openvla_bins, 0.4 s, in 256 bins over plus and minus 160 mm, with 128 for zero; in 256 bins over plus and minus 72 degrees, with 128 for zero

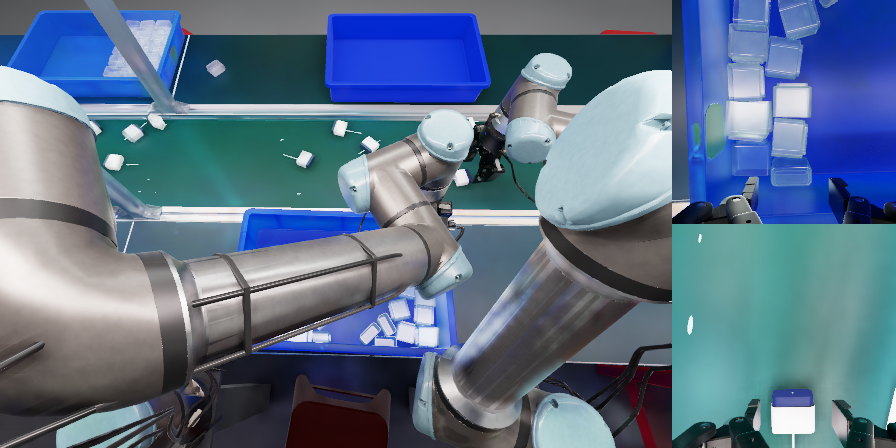R 353 -140 876, -8 43 90, 14 90 -41, 62. L 160 2 748, 2 41 91, -100 -7 5, 61. Camera 765, -1 -41 -91

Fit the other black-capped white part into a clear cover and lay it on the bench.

130 133 142 128 127 127 181 128 135 144 128 127 127 179
